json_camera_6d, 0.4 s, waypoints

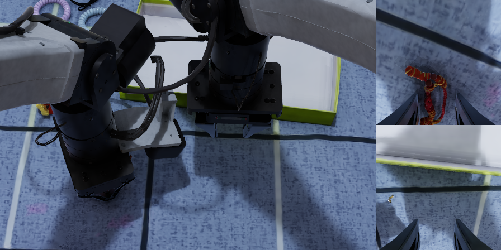R 50 2 752, 0 52 86, 100 3 -2, 36. L -102 65 759, 2 52 85, 35 80 -50, 39. Camera 695, 0 -52 -85
{"right": {"position": [0.050, 0.002, 0.752], "rotation": [0.035, -0.854, 0.518, 0.999, 0.032, -0.016], "gripper": 0.036}, "left": {"position": [-0.102, 0.065, 0.759], "rotation": [0.937, -0.307, 0.166, 0.349, 0.795, -0.496], "gripper": 0.039}}

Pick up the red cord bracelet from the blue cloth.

{"right": {"position": [0.050, 0.002, 0.751], "rotation": [0.035, -0.854, 0.518, 0.999, 0.032, -0.016], "gripper": 0.036}, "left": {"position": [-0.104, 0.069, 0.761], "rotation": [0.936, -0.309, 0.167, 0.351, 0.795, -0.494], "gripper": 0.033}}
